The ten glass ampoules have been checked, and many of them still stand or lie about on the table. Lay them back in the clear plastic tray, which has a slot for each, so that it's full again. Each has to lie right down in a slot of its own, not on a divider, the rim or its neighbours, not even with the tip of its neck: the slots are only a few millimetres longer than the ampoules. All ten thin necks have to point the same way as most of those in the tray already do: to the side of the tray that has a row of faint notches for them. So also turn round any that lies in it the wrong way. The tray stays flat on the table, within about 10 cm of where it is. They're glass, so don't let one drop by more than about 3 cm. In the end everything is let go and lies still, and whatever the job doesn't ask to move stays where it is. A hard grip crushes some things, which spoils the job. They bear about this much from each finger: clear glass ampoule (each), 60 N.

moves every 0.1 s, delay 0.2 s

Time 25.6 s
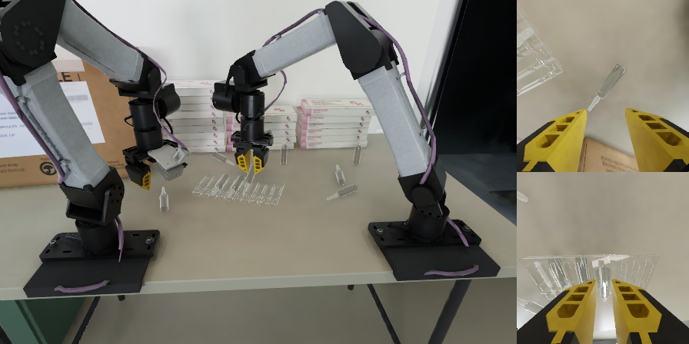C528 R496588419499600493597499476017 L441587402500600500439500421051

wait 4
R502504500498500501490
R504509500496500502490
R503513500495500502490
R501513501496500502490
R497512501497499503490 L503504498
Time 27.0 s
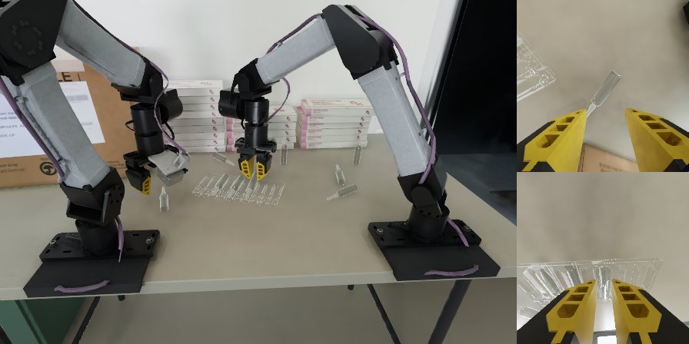C528 R498592418497599488596500473017 L442590399499600497437497423051

R497505495 L505508504503499499500
R497505494500497500490 L505509502
R496504496 L504507503
R496503495 L504506504
R496502493 L504507504
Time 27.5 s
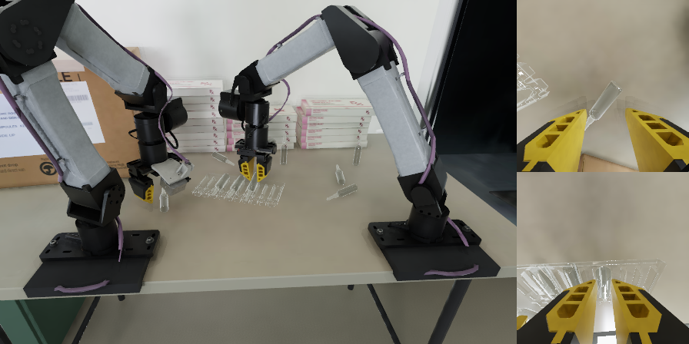C528 R498593418497599488596500474017 L443594397499600497436497423051

R496502493 L503507504
R496502494 L503506503
R497501495 L503505504
R497501495 L503504504
R497501496 L502503504
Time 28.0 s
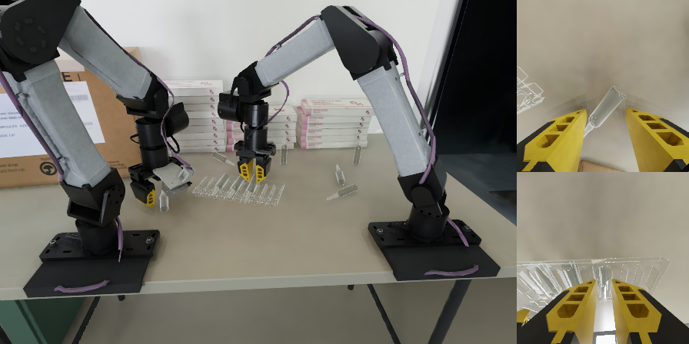C528 R498593417497599487597500474017 L443596398499600498437498423051

R497501496 L502502504
R497501496 L502501503
R498501497500499500514 L502501503502500499493
R499501498500499499508 L501501502502500499493
R500500500500500499505 L501500503501500499486
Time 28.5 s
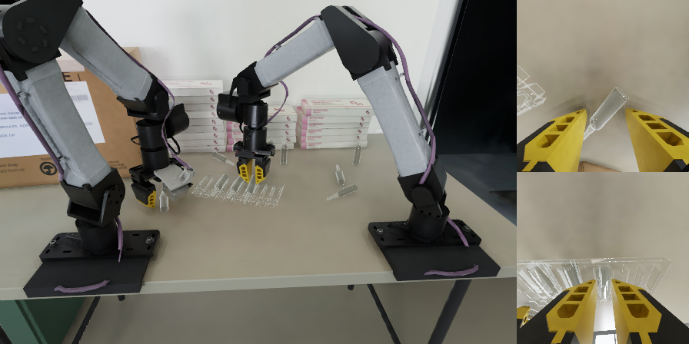C528 R497594416497599487597500476019 L444597398499600499437498423048

R501500504 L501499502501500499486
R501500504 L501499502501500499486
R501499503 L501499502501500499486
R501500503 L501499501501500500486
R500499502 L501499501500500500486
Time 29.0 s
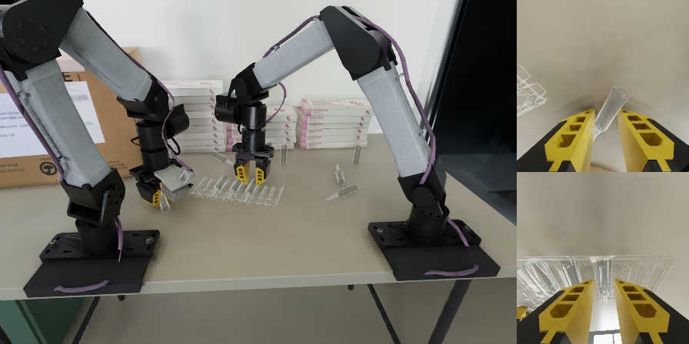C528 R497594415497599487597500477025 L444597398499600499437499423024

R500499502 L501499500500500500489
R501500502 L501499500500500500490
L500499500500500500493
hold
hold
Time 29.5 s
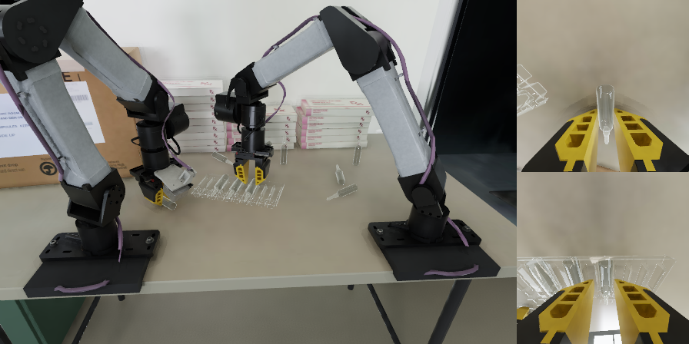C528 R496594415497599487597500476025 L444597398499600500437499423017

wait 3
R500496500 L500496500
R500492500 L500493500
R500484500 L501487501
R499478500 L501482502
R507479499501505501504 L505479504500492500490
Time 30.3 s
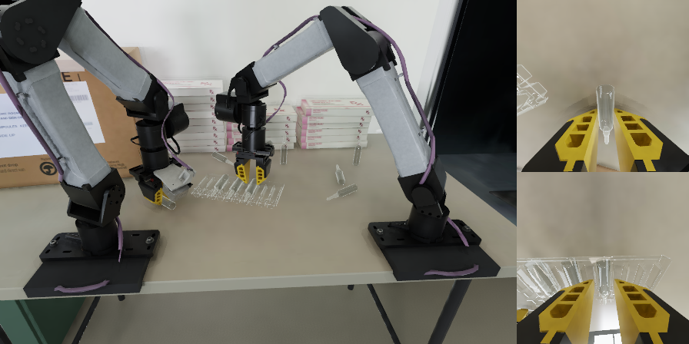C528 R497593415498599487597499476025 L444596398499600500437499423017

R516481498502510501500 L508478504499484500490
R526484494503514500507 L509483505499477500490
R530483493505516501500 L507488506498474500490
R531484494506516503506 L503495502497457500490
R532487495506516504500 L501499500497441500490
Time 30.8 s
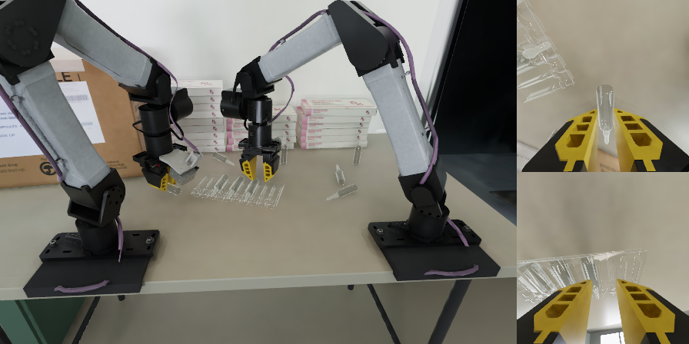C528 R503590414501599486595495468031 L447589401501600502448502415017

R535490496506516503506 L500500499498429500490
R536493496507516503505 L501500500499423500490
R523494498506511503500 L501500501499442500490
R523494499506511503500 L501500502499442500490
R526495499506512504500 L501500503500437500490
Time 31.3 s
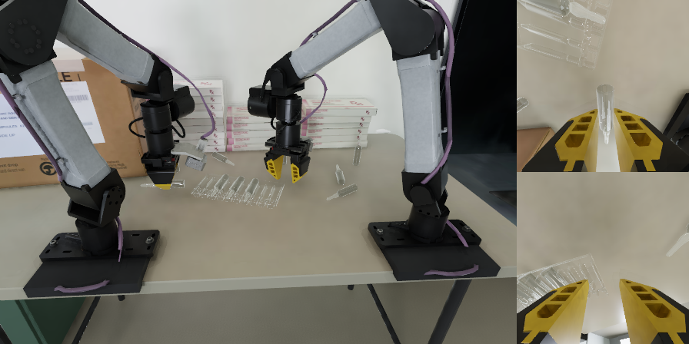C528 R521588409501599489585494448040 L447588401500600500523500403017

R524496498505510503500 L501500503500449500490
R528494498505511502500 L509498508498459502490
R529495499506511502500 L516495513496468504490
R537497496505513501500 L525495524494471505490
R537497497505514501500 L527496529494472506490
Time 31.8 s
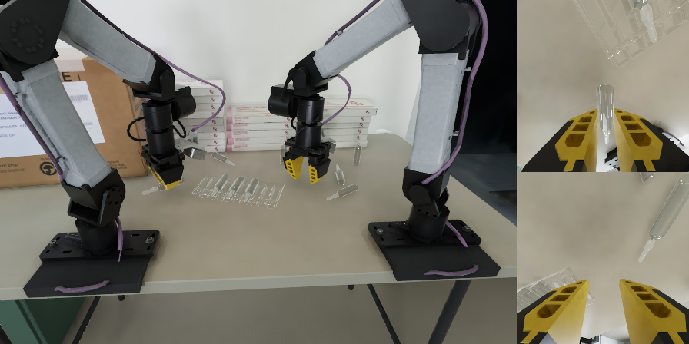C528 R532588408500600492578495437040 L449587402498600497572499430017

R524496499505510501500 L519498522495478505490
R518498499505509501500 L516500517495481504490
R515499499504507501500 L513500512494483504490
R515499499504508501500 L515501513493485504490
R513498500504507501500 L514502511494487503490
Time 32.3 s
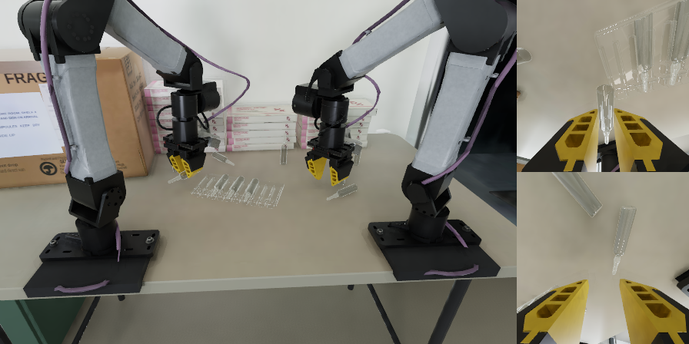C528 R543588407500600495568496426040 L458586412495599491587500451017

R508498500504505501500 L509502505495490502490
R507498499503504501500 L506503503495491502490
R507499499503505501500 L506504503495491502490
R507499499503505501500 L507505504495492503490
R507499499503505500500 L507505504495492502490
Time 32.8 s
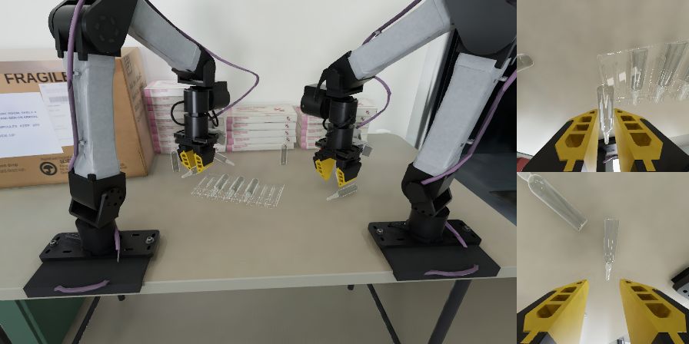C528 R546588406501600496563497422040 L462585416495599486593499462017

R506499499503505500500 L506505503494492502490
R507499499503505500500 L506505504494492502490
R506499499503504501500 L504505503495493502490
R505498499503503501500 L502504500496495502490
R503498499503502501500 L499503498497497502490
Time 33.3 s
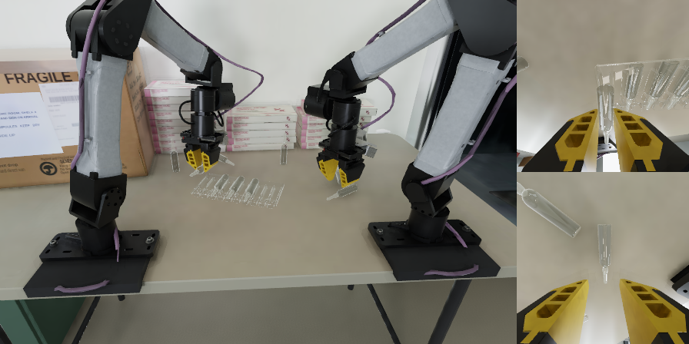C528 R549588406501600497557496418040 L466586419495598481596499472017

R502499499503501501500 L499503498497498502490
R502499499 L499503499
R502499499 L499503500
L499503500
L499502499
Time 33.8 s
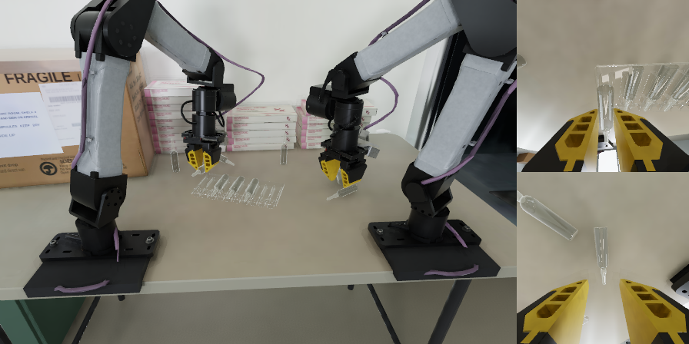C528 R550588406501600498556497417040 L466587419495598479597500474017

hold
hold
hold
hold
hold
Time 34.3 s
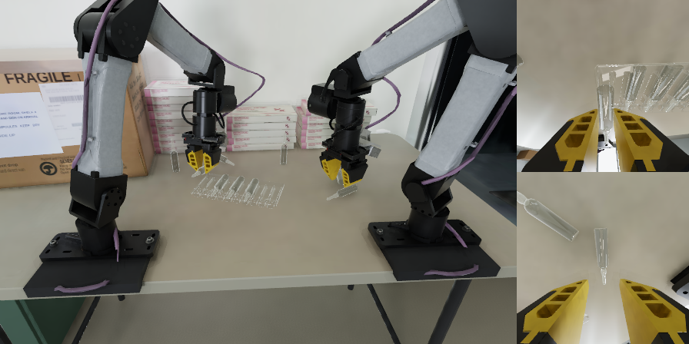C528 R550587406500600499556499417040 L466587419494597478597500474017

hold
L499504501499500500490
L498508502497500501490
L499511502496500501490
L498512503496500501490
R503504502 L498509502
R506507504 L498507502
R508512506 L500505503
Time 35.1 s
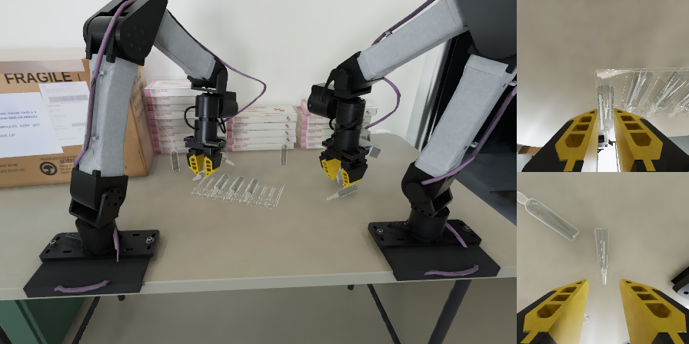C528 R550588406500600499556499417040 L465591419492596473597501475017

R509513507 L500505504
R506511506500497500500 L500505504
R504511505500496500500 L501504507
R503512505499496500500 L501503509
R503513504499497499500 L502502510
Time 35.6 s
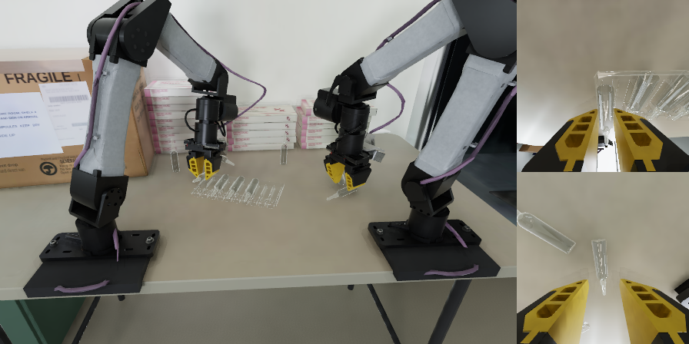C528 R553591408500600500555500416040 L465592419492596472597501475017

R502513503 L501501510
R501512502 L501501509
R501510502 L500501508
R501508502 L499501505
R501507502 L498501503
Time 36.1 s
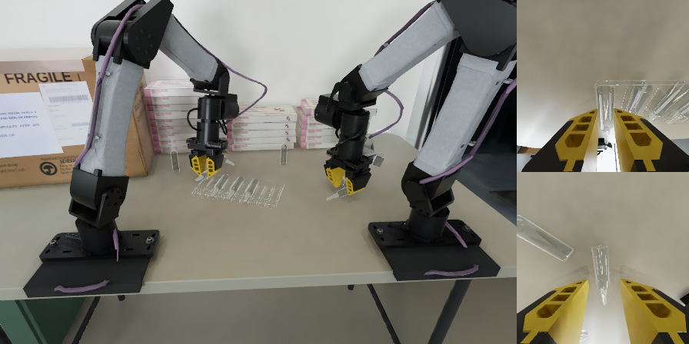C528 R553595408500600500555500417040 L467592422493596474597501476017

R501507502 L498501501
R502506501 L498501501
R502505500499498499493 L498501501
R502504500499498499493
R502504500499498499486 L499500501500501500514
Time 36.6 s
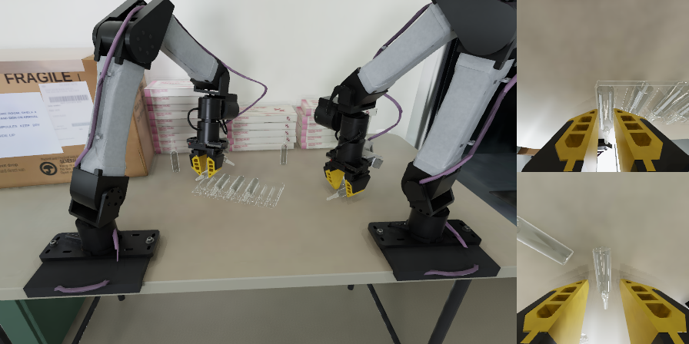C528 R553596409500600501556501417038 L466593423493596474597500475017

R501503500499498500486 L500500501500500500508
R501503500499499500486 L500500501500500500505
R501502499499499500487
R500501499499500500489
R500501499499500500490
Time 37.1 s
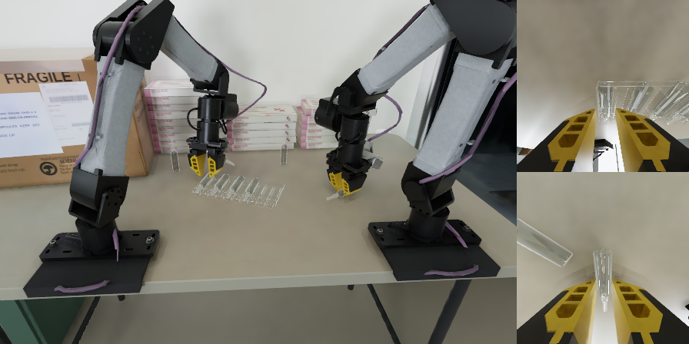C528 R554597409500600500557500418018 L466593423493596474597500474025

R500501499499500500493
R500501499499500500493
hold
hold
hold
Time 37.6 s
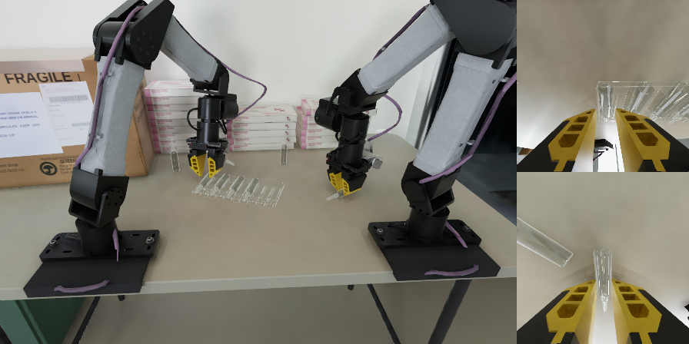C528 R554597409500600500557500418017 L466593423493596473597500474025

hold
R500498499 L500496499
R500495499 L500492500
R500489499 L500484500
R500482499 L500478500
R494480499499496501490 L499480498499507500504
R487480500499492503490 L498483496499515500500
R481482499499489504490 L496486497498521501507
R478484497499487504490 L494489499498525501500
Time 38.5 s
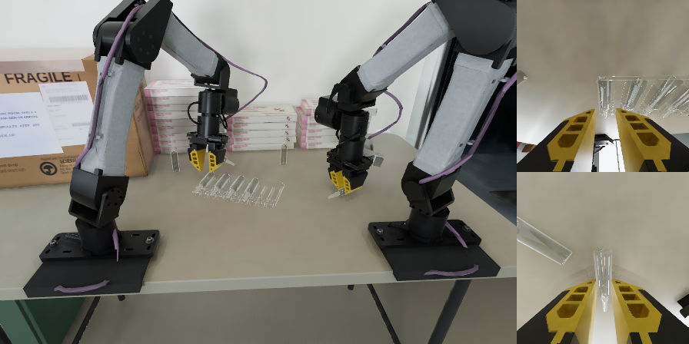C528 R554594409501600498558498419017 L466588423492596472596499471028

R474486495498487504490 L492491502498527502506
R473488494497487504490 L489494503497528503500
R470489494497487504490 L487496505497528504506
R468488495497488504490 L485497507497529504500
R466488495497488504490 L484497509497529504500
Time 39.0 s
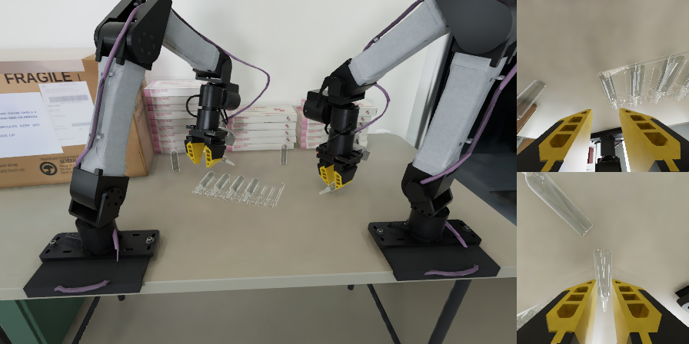C528 R546591408499600496570498428017 L464585425485595473585499448037

R466488495497488504490 L484497510497529504500
R466489494497488504490 L485496512497529505500
R466489493496488504490 L484496512498528505500
R465489494496488504490 L484495513498528505500
R465489494496488504490 L483495514498528505500
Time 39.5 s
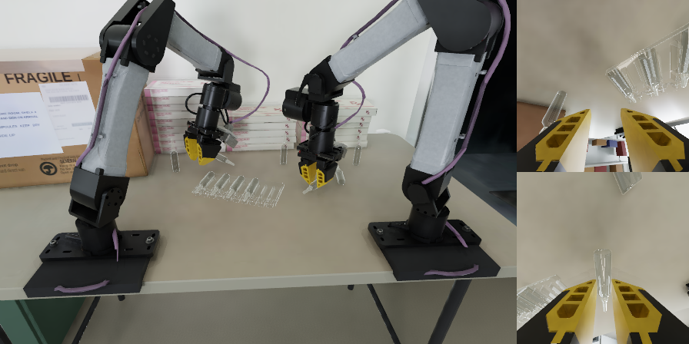C528 R533590407496600492581498442017 L459584429472593478561499420039

R466489494496487504490 L484493515498528505500
R468490493496487503490 L484493516499528505500
R470490493496487503490 L485493515499528506500
R472491493496488503490 L485493516500527505500
R481491494497491502490 L489494513501520504500
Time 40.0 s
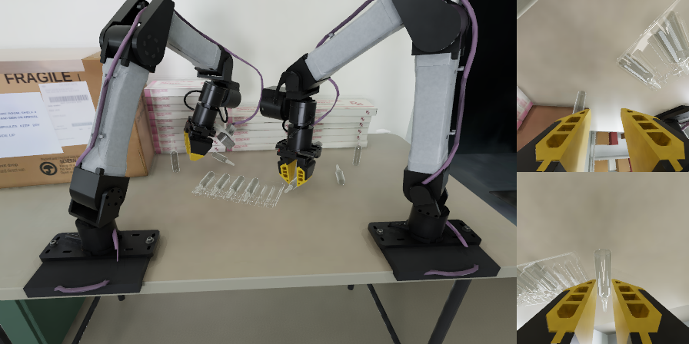C528 R520589406495599488590499456017 L454583433462591485532498405039

R483492494496491502490 L489493513502519503500
R485492494496491502490 L488492512503519503500
R484493494496491502490 L489492511503518502500
R486493493497492502490 L489490510504516502500
R489493493497493502490 L491488510504514501500
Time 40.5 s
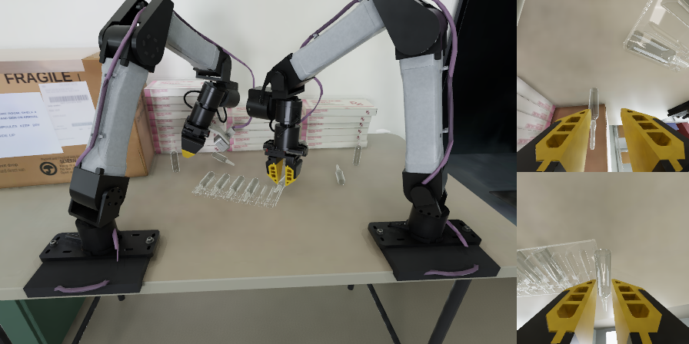C528 R514589406496599485594499465017 L450583436456589492509496400039

R490493494497494502490 L491489509505513501500
R491493495497494501490 L491489509504512501500
R490493495498494501490 L490490508504512501500
R491493494498495501490 L493490507505509501500
R493493494498496502490 L495491505505506501500
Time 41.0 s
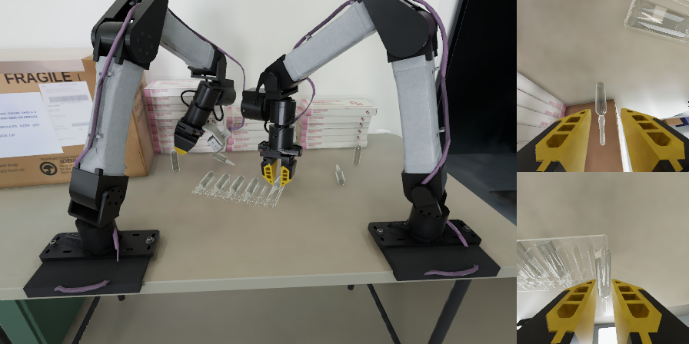C528 R512589406496598483596499472017 L447581439454589499494496400039

R495493495498497502490 L498492504505504500500
R495493495 L499492503505502500500
R496493496 L499493502505501500500
R496493496 L499492502504501500500
R496493496 L499493502504501499500
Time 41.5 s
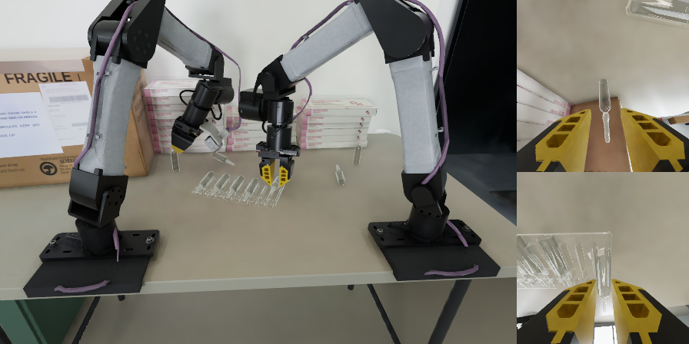C528 R511589405496598482597499475017 L446581440453588502490496401039

R497495497 L500496502
R498497498
R499498499
R499498500
R499498501
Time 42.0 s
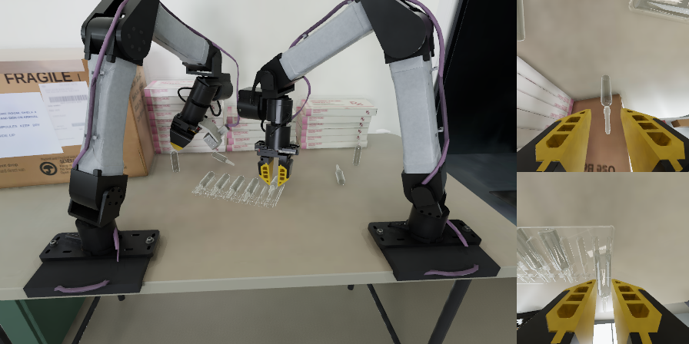C528 R510588404496598480597499476017 L446579440454589506489501401040

R500498501
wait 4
R500503502502501500490
R500508504503502499490
R501512506504503499490
R501516506504503499490
R503518506503503498490
R503517505503503498490
R504516505502503498490 L497505499
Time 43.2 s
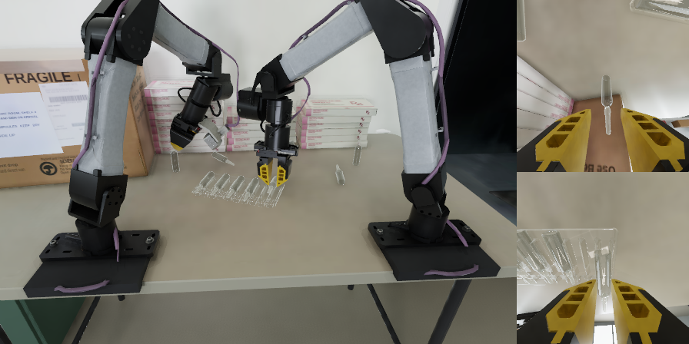C528 R510589405495598482597501475017 L446579440454589506489501401040

R505516504501503498490 L493509499
R506515506501502498490 L490513500
R506513509501502497490 L490514503
R507513511500502497490 L492514505
R507513512500502497490 L495515505
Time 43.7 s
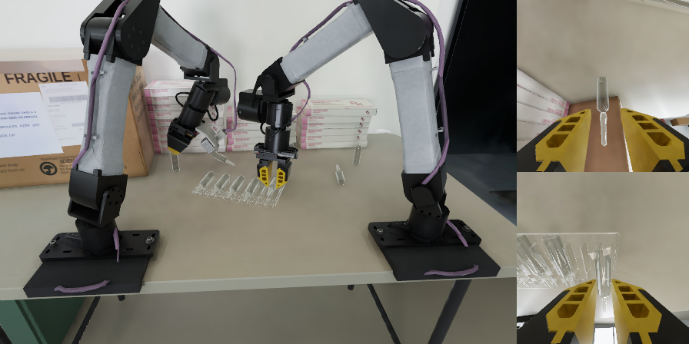C528 R509590406494598484597502475017 L443583439453588503490498401040

R506511510 L498514506
R504509507 L499512506
R502508505 L500510506
R502508505 L500510504
R502508505 L500508503
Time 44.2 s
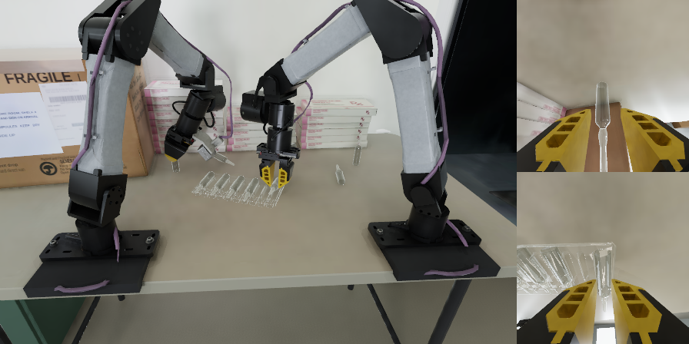C528 R511591408494598483596501473017 L441587439454589505489500401040

R502508505 L499507503
R501507505501500498514 L499506502499500501493
R500505504501500499508 L499506501499500501493
R499502503501500500505 L499505501499500501486
L499504501499500501486
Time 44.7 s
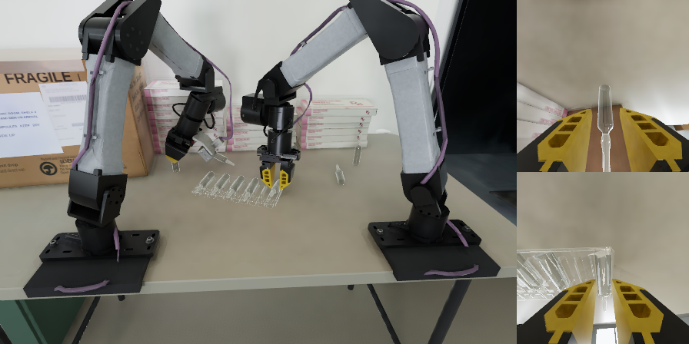C528 R512593409496599483596499473027 L441588440455589506489501401033

L499504501499500501486
L499502501500500501487
L500500502501500500489
L500500501500500500493
L500500501500500500493
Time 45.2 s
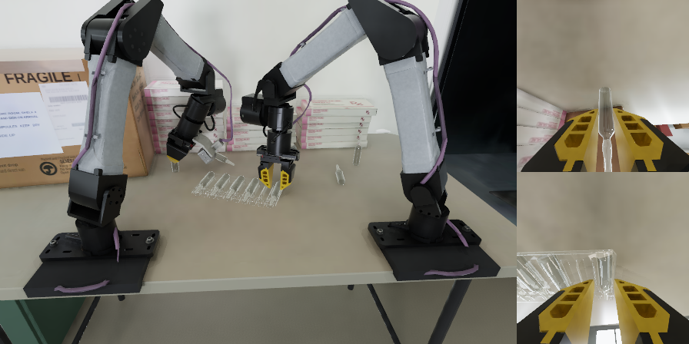C528 R511593409496599484596500473025 L441589440454588505489500401018

R500496499 L500497501500500500493
R500492499 L500494501
R500484499 L501488501
R502478498 L501481500
R509479499500499499504 L503480497500494495490
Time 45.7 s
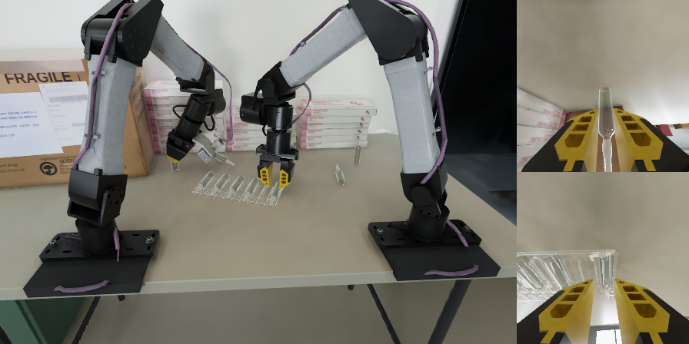C528 R511593410495599485596500473025 L441589440454588505489500401018

R516482499501498499500 L505481493499488489490
R523485501502497499506 L508483489500483484490
R528487502503496499500 L512482486501480481490
R534491502503495498506 L518481485503480479490
R536494503502495497505 L521480484504479479490
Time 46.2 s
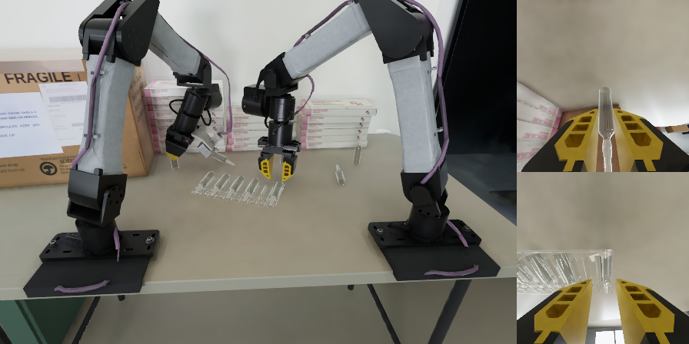C528 R513588412495599486597501474031 L441587439460592499498498400018

R538495504503495498507 L523482483504478478490
R539496506503495498505 L523486480504478478490
R540496507503494499500 L523489479504478478490
R538496510504493499500 L525489482506478478490
R538497510504493499500 L528489486508477478490
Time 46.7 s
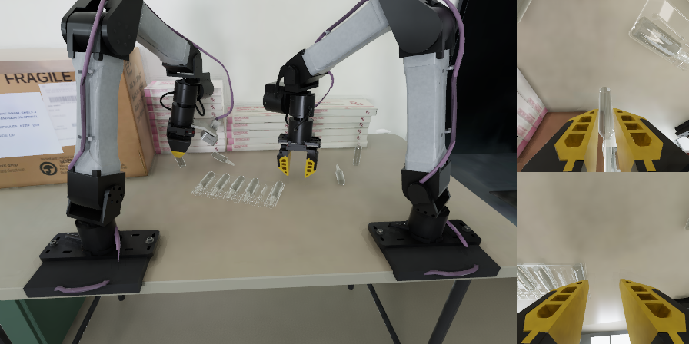C528 R528587416498599489597499477040 L446584433482598495524499403018

R537498510505493500500 L529489488510477478490
R537498511505493500500 L530490489511477478490
R535498512505492500500 L531490490512478478490
R532498513505492500500 L532490492513478479490
R530499512505492500500 L533490494514479479490
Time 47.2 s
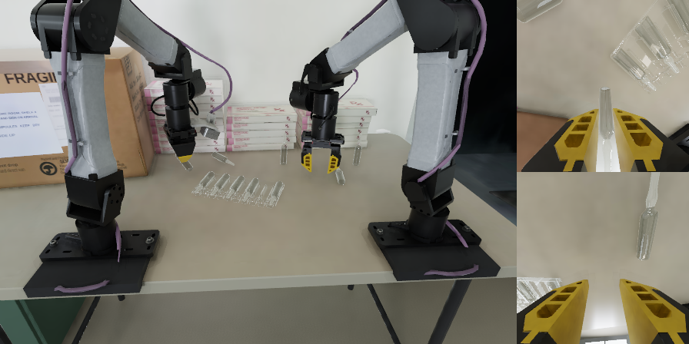C528 R543588422500600492598498481040 L452583426503600502548500412018

R527499510505492500500 L532491495515479479490
R525499509505492501500 L531491497516478479490
R519498507505492501500 L530491499517478479490
R515498506505493501500 L529490502518478479490
R508498502504494500500 L528489503519478480490
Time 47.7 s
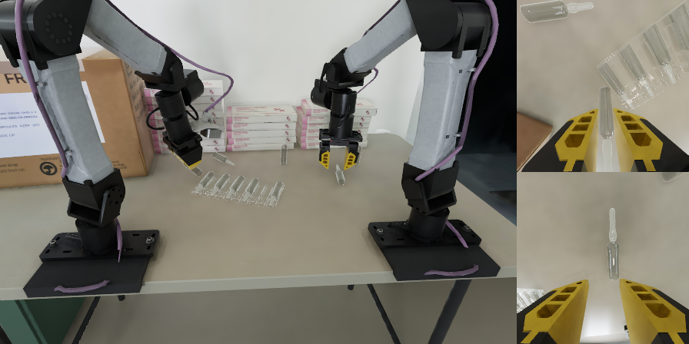C528 R554589428501600496599499487040 L459585419516597517568502426017

R504498500503496501500 L526489505520478481490
R502498498503497501500 L523489507520477482490
R501497497 L520490508520477483490
R501497496 L516487512517481486490
R501496497 L514486514517482487490
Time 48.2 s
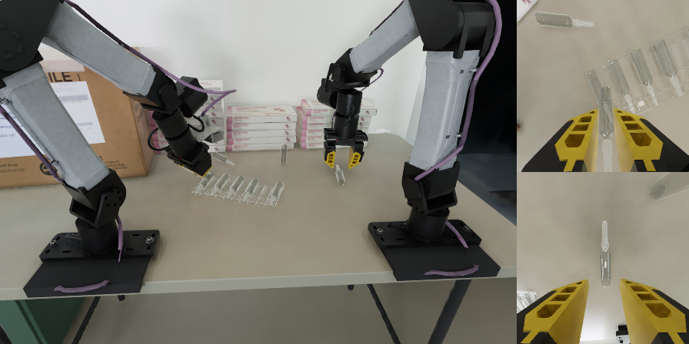C528 R556589429501600498600499492040 L466587415524589538582502443017

R500497498 L513485514518482487490
L512486511518484488490
L512487510519483488490
L511486512521481487490
L510486512519483487490
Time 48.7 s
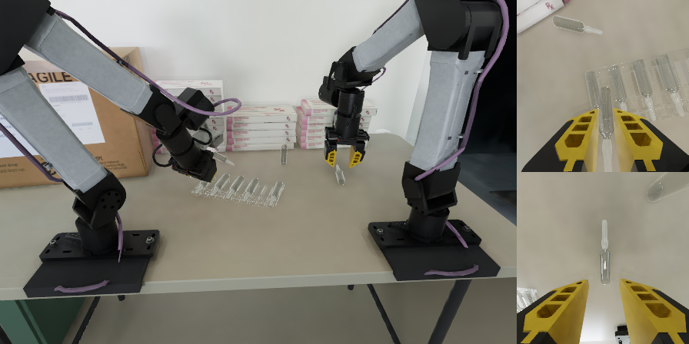C528 R556588429500600500600500492040 L468589414521582553591504458017

L507484513515487489490
L506483514511490490490
L507484511508494492490
L506487508506496493490
L507489506505498494490
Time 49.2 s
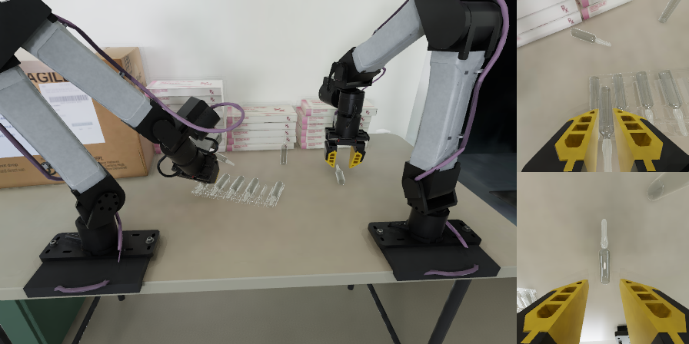C528 R556588428500600500600500492040 L469588416518574565595504470017

L506490505504499495490
L505492503503499496490
L503495501502500497490
L502496500
hold
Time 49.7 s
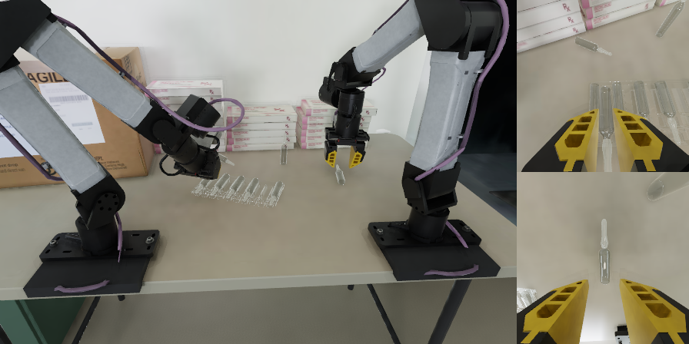C528 R556588428500600500600500492040 L470586417519570569596501472017

hold
L499503499
L499503499
L499502499
hold
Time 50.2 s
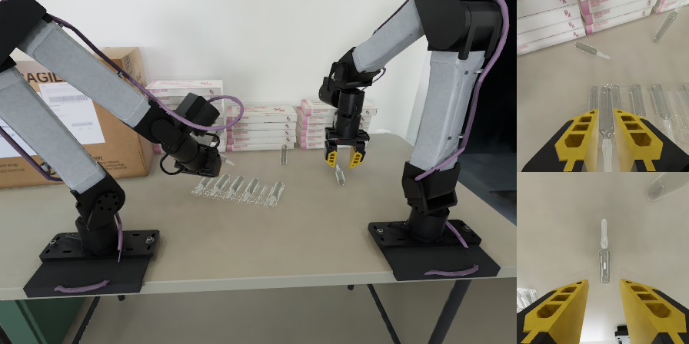C528 R556588428500600500600500492040 L471585417520569569596500472017

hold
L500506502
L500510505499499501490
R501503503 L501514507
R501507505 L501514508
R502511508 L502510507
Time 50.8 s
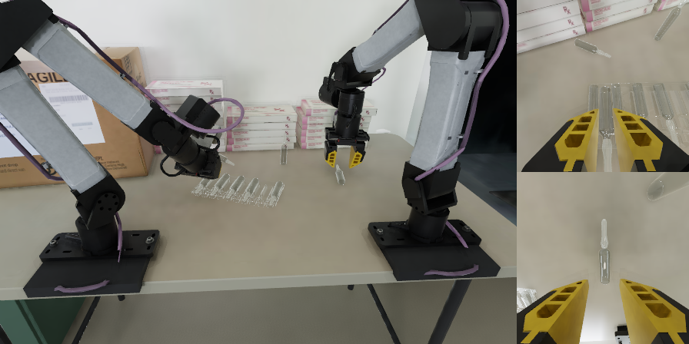C528 R556588429500600500600500492040 L470588418519570569596501473017

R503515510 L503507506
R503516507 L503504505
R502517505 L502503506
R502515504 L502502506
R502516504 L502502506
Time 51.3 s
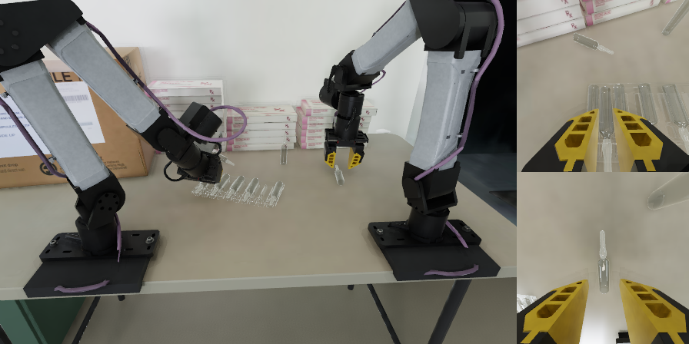C528 R556590431499600502600501491040 L471591420519570569597500474017

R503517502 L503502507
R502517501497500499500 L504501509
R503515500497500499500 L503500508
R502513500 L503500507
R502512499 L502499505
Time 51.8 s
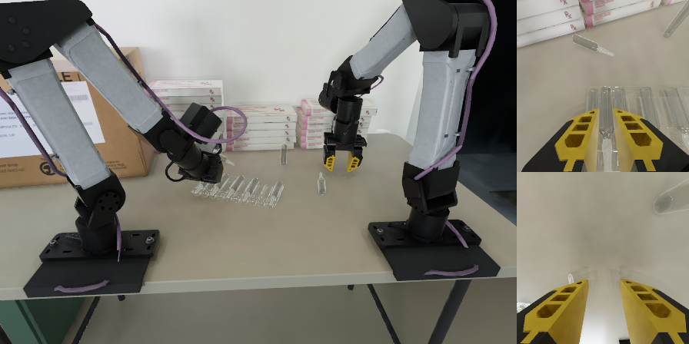C528 R556593433499600502600501491040 L471591421519570569596500474017

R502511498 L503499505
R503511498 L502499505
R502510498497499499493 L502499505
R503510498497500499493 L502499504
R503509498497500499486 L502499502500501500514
